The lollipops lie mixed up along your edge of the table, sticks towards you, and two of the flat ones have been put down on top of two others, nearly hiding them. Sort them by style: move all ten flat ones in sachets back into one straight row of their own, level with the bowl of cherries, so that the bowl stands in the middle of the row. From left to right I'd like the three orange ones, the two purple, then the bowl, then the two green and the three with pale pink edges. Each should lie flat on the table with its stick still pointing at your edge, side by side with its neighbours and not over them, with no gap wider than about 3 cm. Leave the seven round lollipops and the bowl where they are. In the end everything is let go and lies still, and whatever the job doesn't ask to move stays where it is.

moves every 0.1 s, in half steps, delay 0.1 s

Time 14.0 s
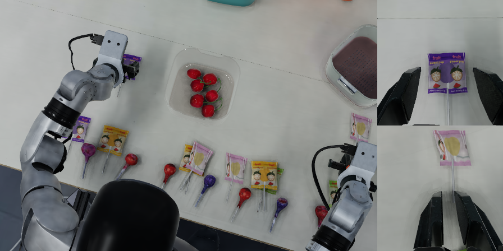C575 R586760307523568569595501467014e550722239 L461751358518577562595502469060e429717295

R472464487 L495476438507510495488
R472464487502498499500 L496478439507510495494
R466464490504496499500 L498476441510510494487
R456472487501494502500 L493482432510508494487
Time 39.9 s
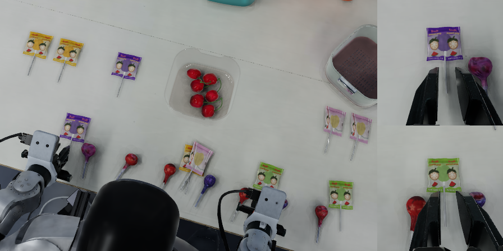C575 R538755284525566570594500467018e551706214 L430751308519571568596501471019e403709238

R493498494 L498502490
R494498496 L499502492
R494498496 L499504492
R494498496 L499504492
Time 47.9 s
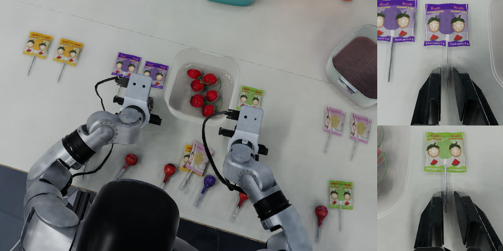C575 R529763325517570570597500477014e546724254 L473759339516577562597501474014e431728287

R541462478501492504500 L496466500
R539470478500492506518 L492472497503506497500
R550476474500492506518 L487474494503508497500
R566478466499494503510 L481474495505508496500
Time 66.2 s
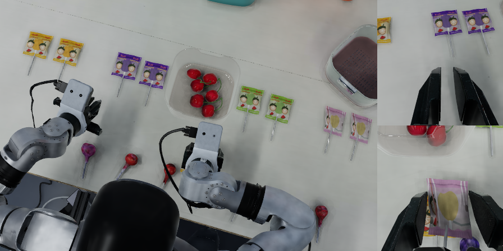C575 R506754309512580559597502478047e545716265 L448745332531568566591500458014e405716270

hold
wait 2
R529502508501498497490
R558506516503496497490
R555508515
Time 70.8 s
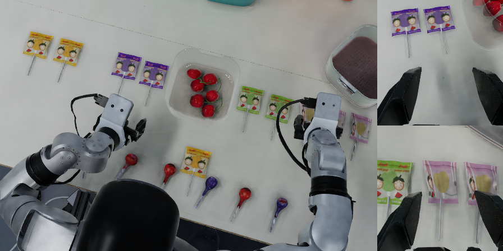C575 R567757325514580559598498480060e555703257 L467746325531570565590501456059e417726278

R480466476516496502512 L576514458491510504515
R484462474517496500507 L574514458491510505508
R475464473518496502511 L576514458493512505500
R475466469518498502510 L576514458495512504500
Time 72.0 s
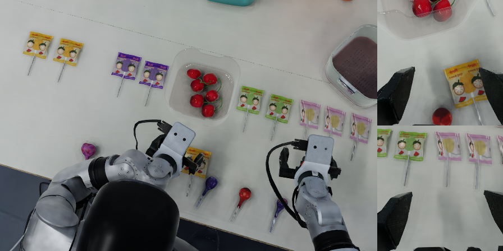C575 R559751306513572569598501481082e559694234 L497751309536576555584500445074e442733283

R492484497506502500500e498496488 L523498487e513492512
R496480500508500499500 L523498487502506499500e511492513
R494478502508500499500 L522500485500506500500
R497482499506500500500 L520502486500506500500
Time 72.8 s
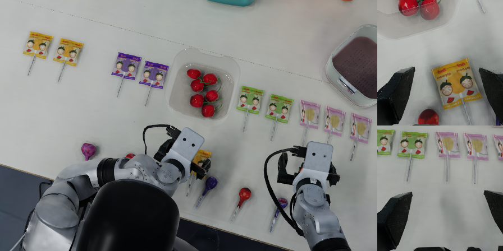C575 R558749303514570570598500480082e558691232 L501752307536576554583501444074e444732285

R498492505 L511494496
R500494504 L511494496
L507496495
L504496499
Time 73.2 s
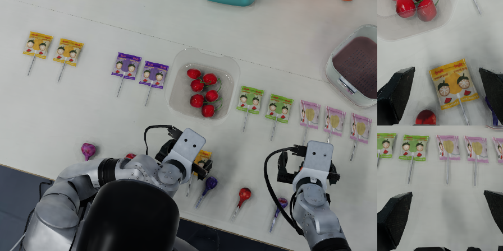C575 R558748304514569571598501480082e558691232 L502752307537576554582501443074e445732285

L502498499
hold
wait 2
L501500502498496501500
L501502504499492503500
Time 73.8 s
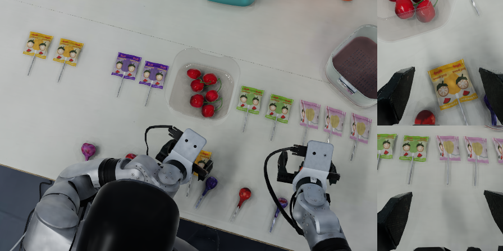C575 R558748304514569571598501480082e558691232 L502751307537575554582501443074e445731285

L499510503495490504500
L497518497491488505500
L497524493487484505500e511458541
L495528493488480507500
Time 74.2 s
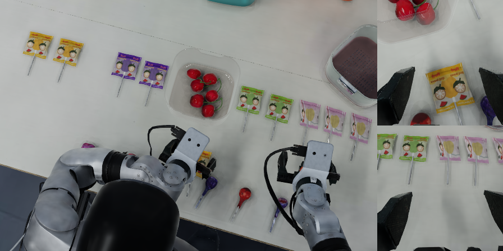C575 R558748304514569571598501480082e558691232 L504751307534576556584501446074e446726291

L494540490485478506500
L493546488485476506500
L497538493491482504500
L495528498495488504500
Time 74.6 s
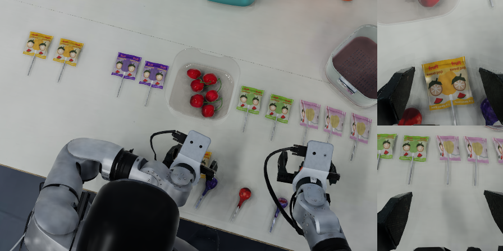C575 R558748304514569571598501480082e558691232 L503757305526580553590500456074e449722294

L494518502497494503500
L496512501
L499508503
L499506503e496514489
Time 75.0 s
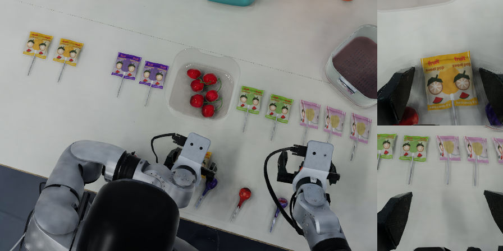C575 R558748304514569571598501480082e558691232 L503760305523582552591501459074e450723293

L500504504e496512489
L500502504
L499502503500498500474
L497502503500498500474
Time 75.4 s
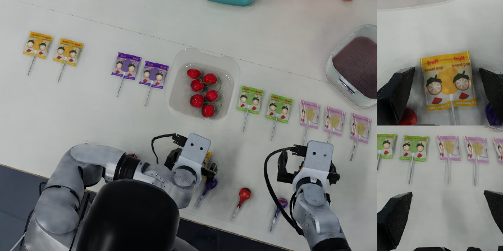C575 R558748304514569571598501480082e558691232 L503760305523582553591501459068e450725292

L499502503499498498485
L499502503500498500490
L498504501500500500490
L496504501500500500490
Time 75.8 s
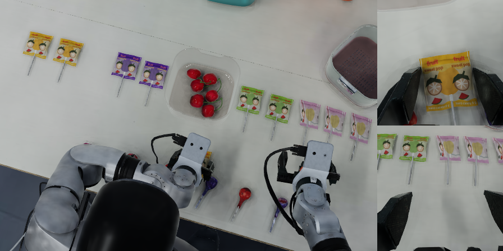C575 R558748304514569571598501480082e558691232 L503760305523582553591501459059e449725292

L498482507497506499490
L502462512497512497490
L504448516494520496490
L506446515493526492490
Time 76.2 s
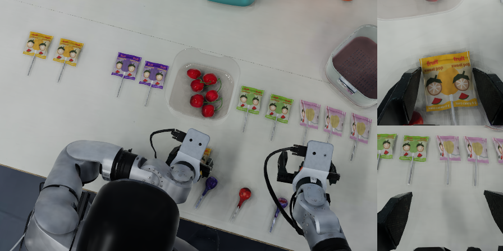C575 R558748304514569571598501480082e558691232 L503758306525582552590500457059e448723294

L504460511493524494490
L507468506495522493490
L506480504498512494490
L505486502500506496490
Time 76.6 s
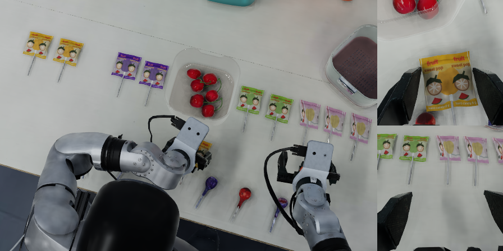C575 R558748304514569571598501480082e558691232 L503752309534583544583496445059e444720296

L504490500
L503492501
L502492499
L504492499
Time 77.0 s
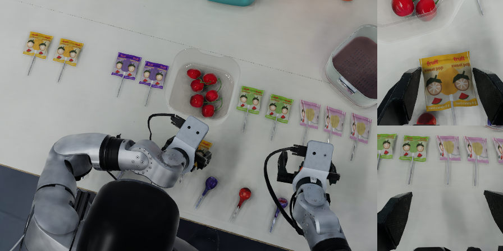C575 R558748304514569571598501480082e558691232 L503751309535583544583495444059e444721296

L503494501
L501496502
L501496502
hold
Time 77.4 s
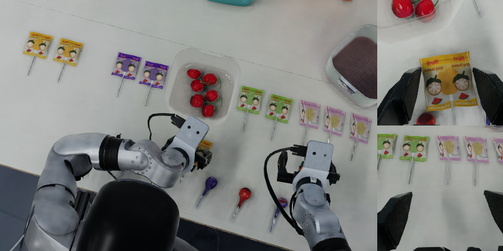C575 R558748304514569571598501480082e558691232 L503751309536582544582494444059e444721296

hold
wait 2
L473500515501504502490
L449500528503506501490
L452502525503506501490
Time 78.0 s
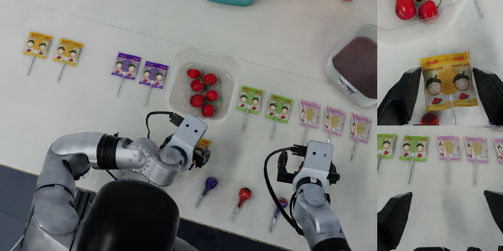C575 R558748304514569571598501480082e558691232 L501750311536582544582495443059e442721296

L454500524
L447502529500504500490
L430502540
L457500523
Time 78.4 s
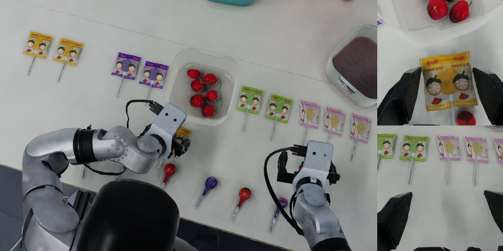C575 R558748304514569571598501480082e558691232 L490751317536582545581497441059e431718295

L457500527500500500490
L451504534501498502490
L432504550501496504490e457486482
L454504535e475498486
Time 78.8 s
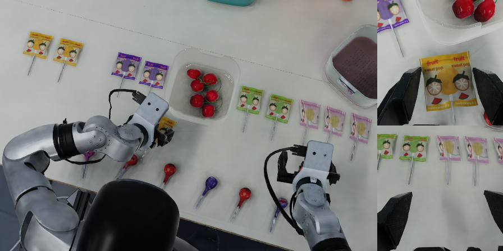C575 R558748304514569571598501480082e558691232 L483750321536582544580497440059e424715294

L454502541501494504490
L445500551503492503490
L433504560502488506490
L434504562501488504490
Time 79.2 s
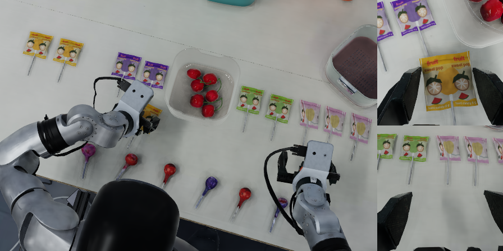C575 R558748304514569571598501480082e558691232 L474751329534582545582498442059e419713292

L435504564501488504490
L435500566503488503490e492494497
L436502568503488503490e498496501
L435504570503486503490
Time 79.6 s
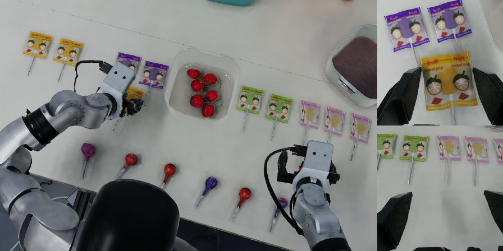C575 R558748304514569571598501480082e558691232 L466751338532582547584498446059e417710292

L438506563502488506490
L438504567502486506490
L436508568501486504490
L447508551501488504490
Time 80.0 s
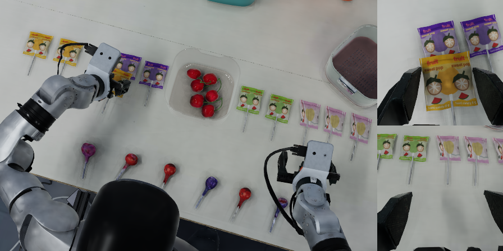C575 R558748304514569571598501480082e558691232 L456752350529582549588499452059e419708294

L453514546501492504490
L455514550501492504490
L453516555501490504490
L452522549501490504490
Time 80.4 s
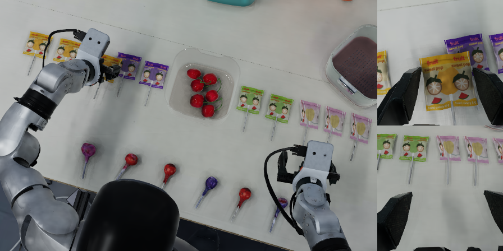C575 R558748304514569571598501480082e558691232 L451753359527582551589498455059e422706297

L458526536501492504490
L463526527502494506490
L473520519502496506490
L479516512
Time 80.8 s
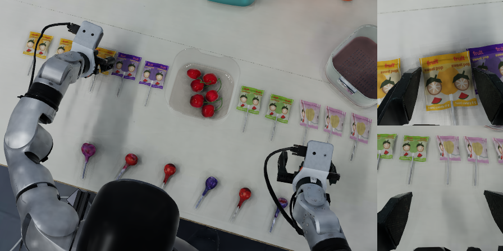C575 R558748304514569571598501480082e558691232 L447758364525582552591498458059e427707299

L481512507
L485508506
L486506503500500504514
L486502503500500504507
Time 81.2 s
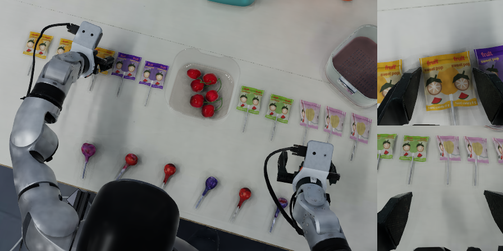C575 R558748304514569571598501480082e558691232 L446760365525582552591498459061e429707300

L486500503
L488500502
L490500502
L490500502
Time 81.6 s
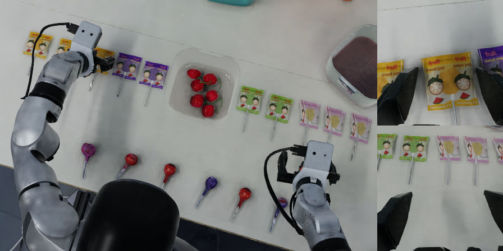C575 R558748304514569571598501480082e558691232 L445760366525582552591499459066e430707300

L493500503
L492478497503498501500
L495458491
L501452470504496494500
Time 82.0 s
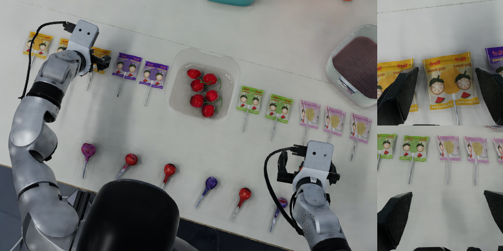C575 R558748304514569571598501480082e558691232 L443758366522582553591502459066e427707299

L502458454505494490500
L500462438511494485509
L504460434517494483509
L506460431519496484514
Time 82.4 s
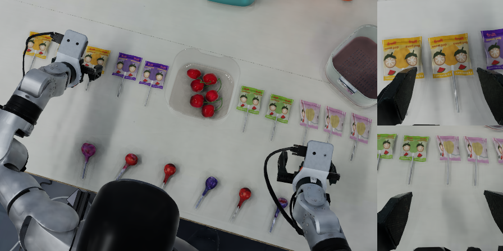C575 R558748304514569571598501480082e558691232 L438754356520580556593502464071e415706291

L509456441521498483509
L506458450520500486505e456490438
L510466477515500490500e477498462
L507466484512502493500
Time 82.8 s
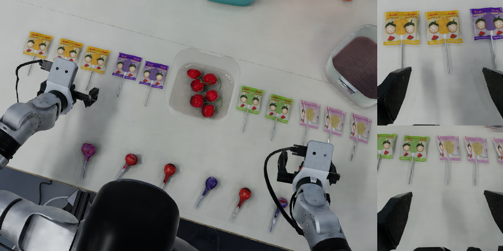C575 R558748304514569571598501480082e558691232 L437751344523575562594500466082e405705279

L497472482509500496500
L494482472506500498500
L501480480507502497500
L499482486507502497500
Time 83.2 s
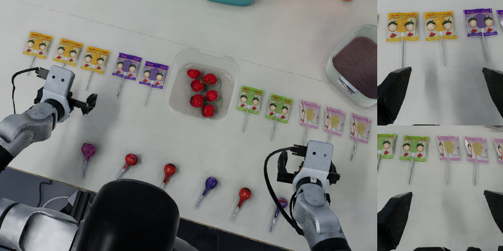C575 R558748304514569571598501480082e558691232 L437748339525571566594500465082e402703274

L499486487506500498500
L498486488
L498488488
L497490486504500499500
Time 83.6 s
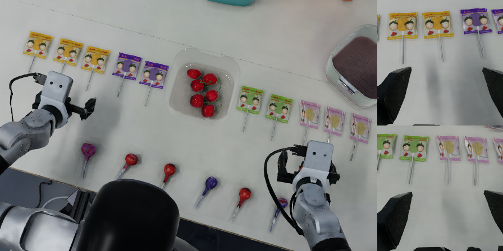C575 R558748304514569571598501480082e558691232 L436746337525570567593500464082e401701271

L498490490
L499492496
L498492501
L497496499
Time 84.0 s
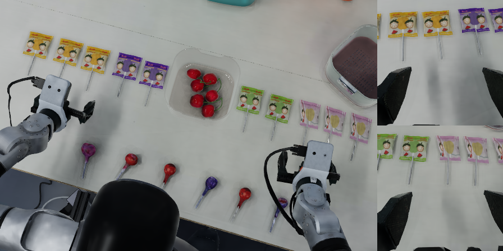C575 R558748304514569571598501480082e558691232 L436746335526569568593500464082e400699270

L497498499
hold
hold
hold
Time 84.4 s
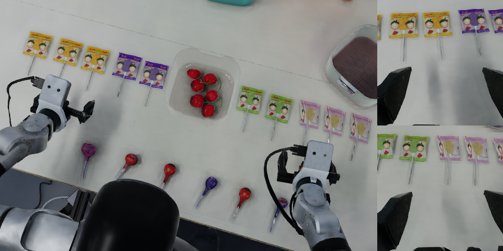C575 R558748304514569571598501480082e558691232 L436745335526568568593500464082e400699270

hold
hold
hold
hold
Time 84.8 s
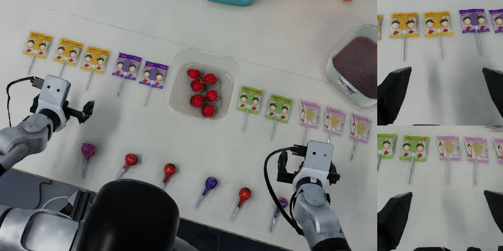C575 R558748304514569571598501480082e558691232 L436745335526568568593500464082e400699269

hold
hold
hold
hold
